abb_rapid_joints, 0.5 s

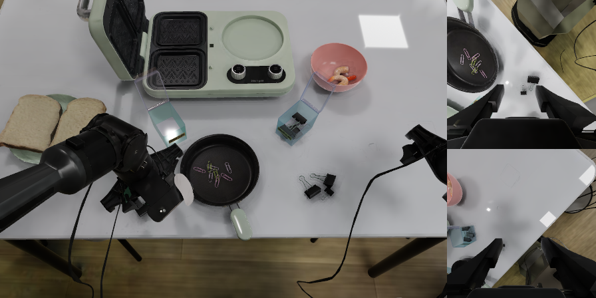R joints -12 72 -51 0 59 41, 248 -338 144, 22 -7 -97, -77 -63 -13, 70. L joints -33 93 -55 -1 50 109, 257 143 70, 8 -3 -100, -66 75 -8, 56. Camera 17 10 680, 47 0 -88, -1 -100 0
T_ROB_R: MoveAbsJ [-12.1,72.2,-51.1,-0.5,59.1,40.7], vmax, fine, tool0;
T_ROB_R: g_MoveTo 69.8;
T_ROB_L: MoveAbsJ [-32.5,92.9,-54.8,-1.3,50.5,109.4], vmax, fine, tool0;
T_ROB_L: g_MoveTo 56.0;

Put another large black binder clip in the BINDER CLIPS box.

T_ROB_R: g_MoveTo 69.6;
T_ROB_L: MoveAbsJ [-30.3,93.0,-51.7,-1.7,52.4,116.7], vmax, fine, tool0;
T_ROB_L: g_MoveTo 57.1;
